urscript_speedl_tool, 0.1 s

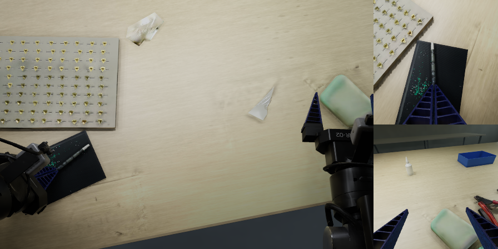R 295 907 218, 2 27 96, 100 1 -3, 103. L -266 995 89, 45 81 37, 63 0 -77, 5. Camera 1017, 0 98 18, 100 0 0

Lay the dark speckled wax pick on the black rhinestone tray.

speedl(in_tool([0.000, 0.000, 0.000, 0.00, 0.00, 0.00]), a=5) # right
rq_move(0) # right
speedl(in_tool([-0.009, 0.006, 0.016, -0.09, 0.04, 0.06]), a=5) # left
rq_move(255) # left
